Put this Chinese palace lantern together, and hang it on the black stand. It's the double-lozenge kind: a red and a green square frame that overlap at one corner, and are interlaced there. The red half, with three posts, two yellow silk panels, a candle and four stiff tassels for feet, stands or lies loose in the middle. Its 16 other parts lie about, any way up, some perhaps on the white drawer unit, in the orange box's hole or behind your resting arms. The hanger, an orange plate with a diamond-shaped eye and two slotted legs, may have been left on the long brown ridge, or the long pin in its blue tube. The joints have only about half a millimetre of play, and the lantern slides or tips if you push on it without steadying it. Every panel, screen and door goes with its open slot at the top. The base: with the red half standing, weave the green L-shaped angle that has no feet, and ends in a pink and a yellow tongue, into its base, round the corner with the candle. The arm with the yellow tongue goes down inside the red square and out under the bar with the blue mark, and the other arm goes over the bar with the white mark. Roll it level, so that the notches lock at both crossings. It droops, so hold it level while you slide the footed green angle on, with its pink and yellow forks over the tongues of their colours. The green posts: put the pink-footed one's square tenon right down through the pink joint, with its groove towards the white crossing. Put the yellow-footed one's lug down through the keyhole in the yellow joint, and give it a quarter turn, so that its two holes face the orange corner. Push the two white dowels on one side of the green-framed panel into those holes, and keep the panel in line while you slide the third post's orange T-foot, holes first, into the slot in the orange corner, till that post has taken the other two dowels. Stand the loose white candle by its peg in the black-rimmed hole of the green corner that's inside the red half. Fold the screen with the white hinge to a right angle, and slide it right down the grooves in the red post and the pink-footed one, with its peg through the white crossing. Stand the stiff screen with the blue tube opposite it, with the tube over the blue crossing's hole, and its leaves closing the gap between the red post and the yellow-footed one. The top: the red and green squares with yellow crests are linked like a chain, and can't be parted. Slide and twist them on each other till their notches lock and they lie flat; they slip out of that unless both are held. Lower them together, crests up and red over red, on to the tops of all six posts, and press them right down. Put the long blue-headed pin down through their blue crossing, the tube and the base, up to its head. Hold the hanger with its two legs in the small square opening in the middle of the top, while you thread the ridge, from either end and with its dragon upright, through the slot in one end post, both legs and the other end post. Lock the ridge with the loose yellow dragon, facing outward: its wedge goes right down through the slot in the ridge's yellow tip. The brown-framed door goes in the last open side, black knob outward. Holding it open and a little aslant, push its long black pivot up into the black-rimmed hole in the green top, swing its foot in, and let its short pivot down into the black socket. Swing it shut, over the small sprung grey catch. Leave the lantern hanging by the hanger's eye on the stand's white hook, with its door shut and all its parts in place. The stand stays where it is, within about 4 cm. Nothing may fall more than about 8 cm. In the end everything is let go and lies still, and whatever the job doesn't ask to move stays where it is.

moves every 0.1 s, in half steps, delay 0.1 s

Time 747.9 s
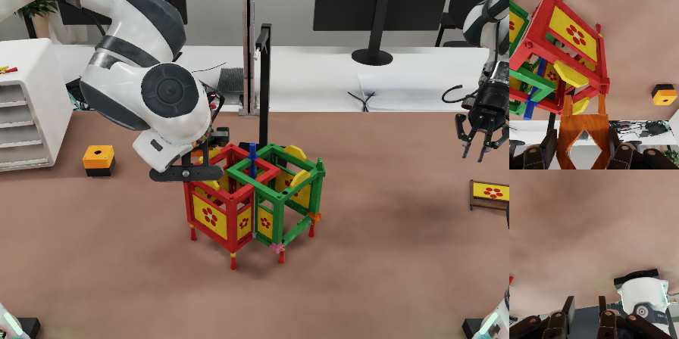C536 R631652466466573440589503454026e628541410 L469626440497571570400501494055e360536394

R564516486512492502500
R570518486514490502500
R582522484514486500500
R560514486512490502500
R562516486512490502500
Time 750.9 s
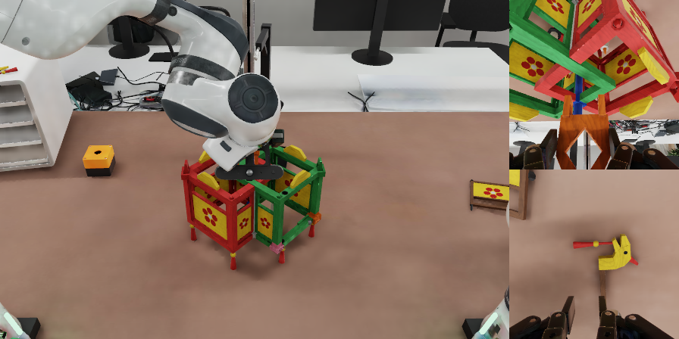C536 R701682452497596472600501490026e641540406 L496633452497570571400500496055e393538376

R524526492502492500500 L514502518
R524526494502492500500 L512500516
R522526494502492500500 L512500516
R520524494502494500500 L510500516
R516520496 L508498514
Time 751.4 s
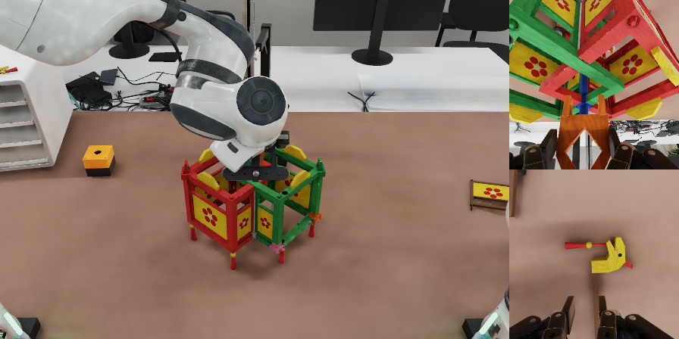C536 R703685451499596474600499494026e642540407 L498635454497570571400500496055e397539374

R514516498 L504496512
R510512500 L502494510
R510510500 L500492508
R510510500 L500492508
R510510500 L500492508
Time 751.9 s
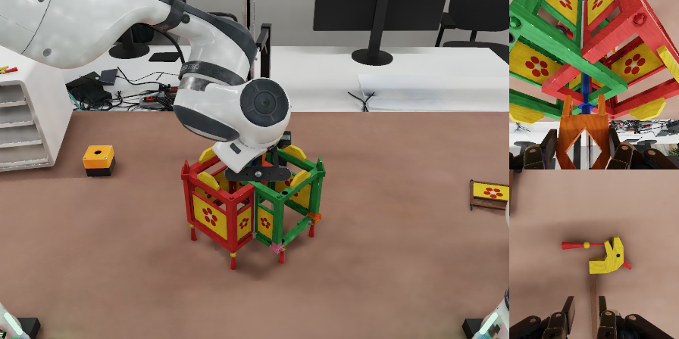C536 R704686450500597474600499494026e642541407 L499636454496570571400499496055e399540373

R510510500 L498492508
R506508502 L498494506
R504504506
R502500508
R502498508 L498500494
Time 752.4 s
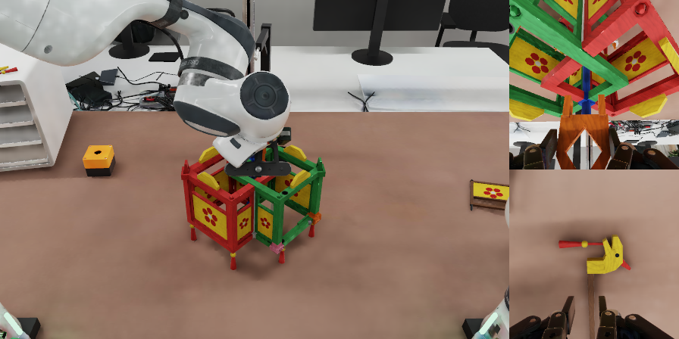C536 R705688450499597474600500496026e643541408 L499635456497571571400500495055e398540374

R502496506 L498500494
L498500494
L498500494
L498500494
L498500496
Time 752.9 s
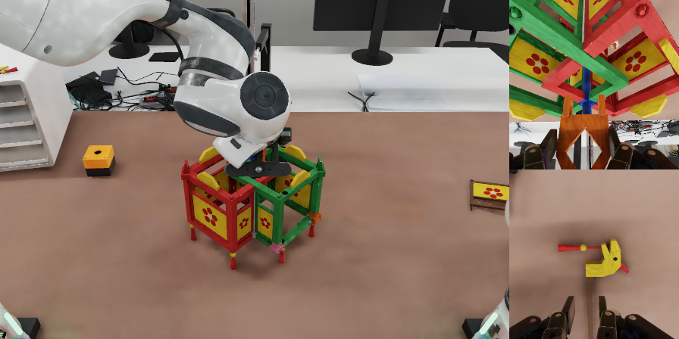C536 R705688451499597474600499495026e643541409 L500635456497571571400500496055e398540374

L496500498
L496500500
L496500500
L496500500
L496502498
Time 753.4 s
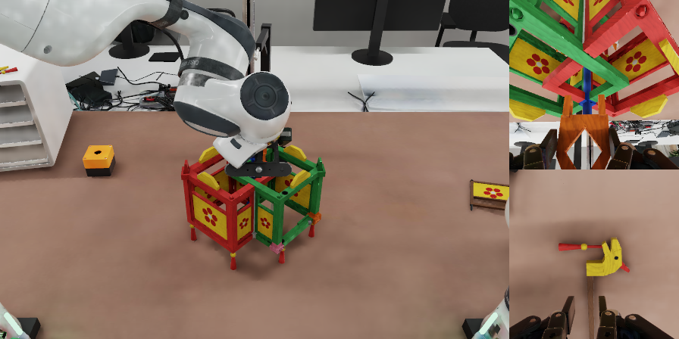C536 R705688450499597474600500495026e643541409 L500635456497571571400500496055e398540374

L496502498
L496502498
L496502498
L496502498
L496502498
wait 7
